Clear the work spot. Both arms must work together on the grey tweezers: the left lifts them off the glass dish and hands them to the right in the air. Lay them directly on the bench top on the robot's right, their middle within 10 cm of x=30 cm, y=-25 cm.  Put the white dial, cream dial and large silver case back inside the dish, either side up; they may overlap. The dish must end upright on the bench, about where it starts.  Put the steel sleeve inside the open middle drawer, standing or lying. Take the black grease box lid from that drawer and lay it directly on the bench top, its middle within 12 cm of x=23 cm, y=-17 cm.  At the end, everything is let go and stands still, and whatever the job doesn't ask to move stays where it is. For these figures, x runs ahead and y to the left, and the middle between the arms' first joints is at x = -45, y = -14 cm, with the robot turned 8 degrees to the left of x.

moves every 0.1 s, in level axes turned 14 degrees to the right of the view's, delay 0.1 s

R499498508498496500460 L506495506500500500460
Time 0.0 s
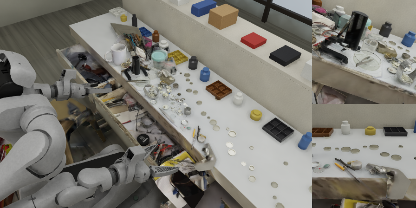C552 R534740368552537577581506442119e420696248 L439739444558538572581465453119e345697308

R498497515496491500460 L513490512500500500460
R496492532494482499460 L524482526498504505460e513572560
R495488545491476498460 L533477537496508511460e553615617
R495483554490472497468 L533479540500514515460e511591655
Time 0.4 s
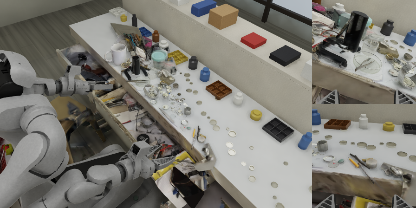C552 R531741377534545583592502461041e439711251 L444738450558544569581466453042e347711321

R499484536494483497493e594549528 L526479531496512515484e488556681
R504483535494483497500e606529537 L520483536494517525500e404436745
R498487544490475498500 L512487540491523535500e401361767
R503482551489472496500 L501493548488526544500e426306771
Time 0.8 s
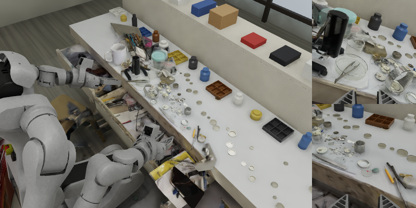C552 R525738393506555583600500493033e484725264 L457735453565547559575467443025e343721355

R506481551489472495500 L487501556484526553500e469260755
R510482550488472494500e615431544 L475501567483525560500e517238731
R511477551489472494500 L466495575484521561500e553279709
R516472552491474494500 L442487598490514563500e573288674
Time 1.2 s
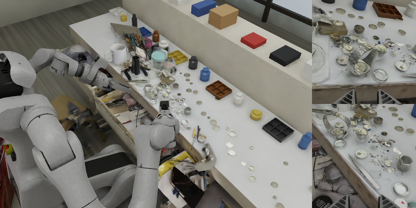C552 R519737410474569568594501535033e527710282 L476743440572563527554472421025e334703399

R514469556491472495500e555429577 L415479622496503559500e565301627
R515466562490469495500e541431595 L402471633500495552500e553320588
R513465560490469495500e527434599 L400465632502488543500e536345556
R511465557491470494500e514435600 L403459626503484534500e520372532
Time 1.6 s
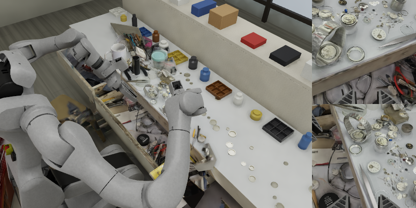C552 R517735422457574551581506558033e542693301 L478749441556582512544483412025e347681428

R511468544494477493500e506444578 L412457613503482526500e509397516
R510470533498486494500e501456552 L429456593504483517500e500420505
R505478519501494497500 L452458569504486509500e495445498
R500490507 L475465544504491502500e494469496
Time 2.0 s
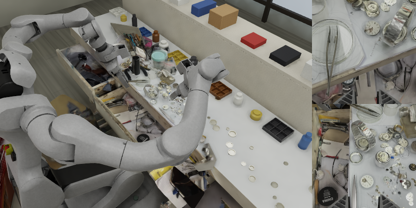C552 R521727434451581533564508576033e545677325 L455745466530594518557498418025e353656436

R499498501 L496477521503497499500
L500495502
hold
hold
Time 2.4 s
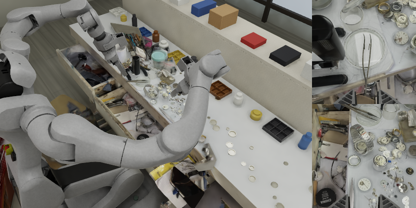C552 R521726435451581533564507577033e545676327 L454739471530593522559499419025e352651435

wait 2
L502508501500500499500
L505515504
L508528506501500499500
L512535507
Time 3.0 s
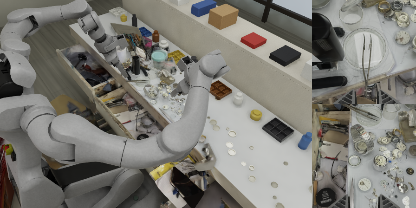C552 R520726435451581533563507577033e545676327 L456745474531592523559500419025e353653436

L510532503
L509525503
L506516502
L504510501e503499502
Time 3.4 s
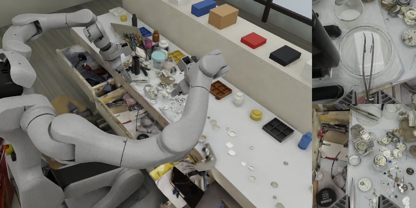C552 R520726435451581533563508577033e545676327 L459755475532592522558500419025e355657437

L502505502e501496501
L504495505
L502496503501500499482
L500497501500500499482
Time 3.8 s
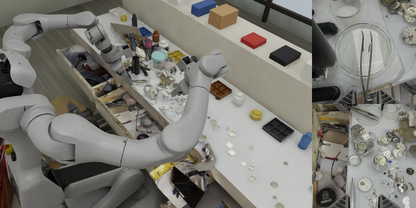C552 R520726435451581533563508577033e545676327 L460756475532592522558499419012e356657438

L500497502500500499495
L500497502
L500496501
L499494501
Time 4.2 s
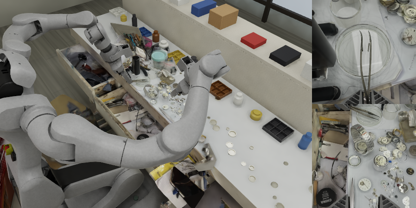C552 R520726435451581533563508577033e545676327 L460756475532592522558499419008e355656437

L498484500501500500493
L497476499501500500493
L497472500501500500493
L496472500
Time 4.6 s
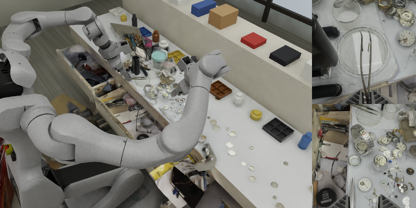C552 R520726435451581533563508577033e545676327 L458749473532592521558499419008e354654437

L498482501
L500493503
L500498501
hold
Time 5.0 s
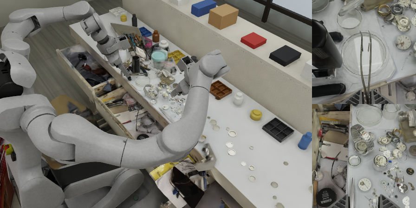C552 R520726435451581533563508577033e545676327 L458744474532592522558499419007e354652436

hold
L500489500
L501479500
L513475497500508498493
L525476491500516497493
L536487483500524496493
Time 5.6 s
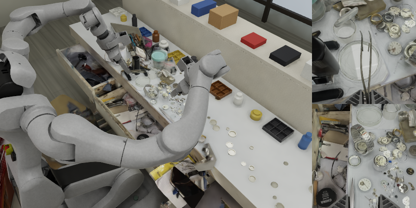C552 R520726435451581533563508577033e545676327 L461737472535592519552498415007e355650437

L544498479500530495493e519495509
L549502474499533495493
L555500471500538494493e527492511
L561501466499543494493e534491513
